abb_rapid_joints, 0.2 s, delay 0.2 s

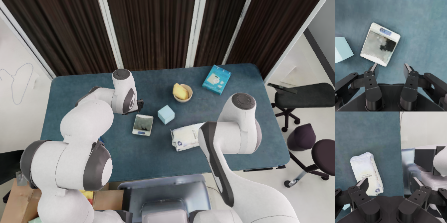R joints 0 -41 -1 -153 -1 111 45, 327 -255 303, -1 -1 -100, -100 0 1, 85. L joints -12 12 2 -126 -1 137 109, 546 154 146, 0 0 -100, -28 96 0, 50. Camera 9 -22 1179, 46 -1 -89, 0 -100 1
T_ROB_R: MoveAbsJ [0.0,-40.5,-0.7,-153.0,-0.9,111.4,45.0], vmax, fine, tool0;
T_ROB_R: g_MoveTo 84.9;
T_ROB_L: MoveAbsJ [-11.6,11.9,1.6,-125.6,-0.6,137.4,109.3], vmax, fine, tool0;
T_ROB_L: g_MoveTo 49.9;

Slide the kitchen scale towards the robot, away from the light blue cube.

T_ROB_L: MoveAbsJ [-11.2,22.8,0.0,-115.5,-0.1,138.1,121.8], vmax, fine, tool0;
T_ROB_L: g_MoveTo 50.0;
